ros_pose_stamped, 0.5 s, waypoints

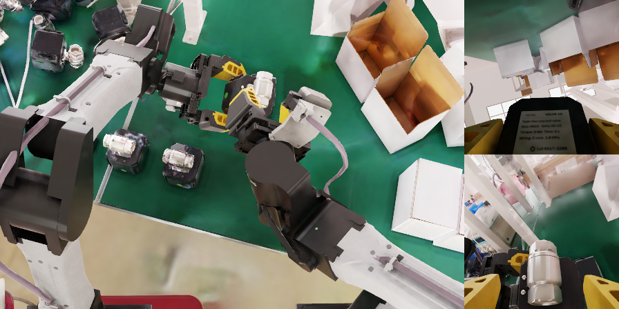R 314 -64 240, 98 3 -21, -8 -87 -50, 59. L 361 -24 153, -10 -92 -37, 95 -20 25, 62. Camera -11 4 864, 36 -2 -93, -1 -100 2
right_pose: {position: {x: 0.3138, y: -0.0644, z: 0.2399}, orientation: {x: -0.755, y: 0.192, z: -0.602, w: 0.175}}
right_gripper: {position: 0.0594}
left_pose: {position: {x: 0.3614, y: -0.0236, z: 0.1528}, orientation: {x: 0.685, y: 0.465, z: -0.362, w: 0.429}}
left_gripper: {position: 0.0615}

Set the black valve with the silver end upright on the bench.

right_pose: {position: {x: 0.3456, y: -0.0579, z: 0.2220}, orientation: {x: -0.765, y: 0.176, z: -0.594, w: 0.176}}
right_gripper: {position: 0.0575}
left_pose: {position: {x: 0.3614, y: -0.0237, z: 0.1528}, orientation: {x: 0.684, y: 0.465, z: -0.363, w: 0.429}}
left_gripper: {position: 0.0451}
